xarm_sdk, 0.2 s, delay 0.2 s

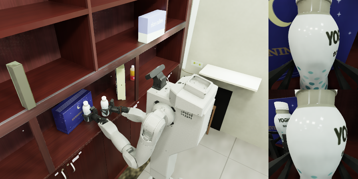R 670 -13 89, 94 35 1, 35 -94 0, 89. L 742 126 84, 100 -4 -1, -4 -100 0, 89. Base. Camera -431 1000 1292, 49 -67 -56, -81 -59 0
right.set_servo_cartesian([669.8, -13.2, 88.6, -19.1, -89.3, -140.5])
right.set_gripper_position(844)
left.set_servo_cartesian([742.3, 126.2, 83.7, -162.0, -89.6, -20.3])
left.set_gripper_position(843)
base.move(0.0, 0.0, 0.0)

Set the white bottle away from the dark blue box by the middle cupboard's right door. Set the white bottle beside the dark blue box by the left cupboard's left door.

right.set_servo_cartesian([670.9, -15.8, 89.3, -23.7, -89.2, -136.7])
right.set_gripper_position(156)
left.set_servo_cartesian([744.3, 127.2, 83.4, -160.0, -89.6, -22.0])
left.set_gripper_position(155)
base.move(-0.1, 0.0, 0.0)
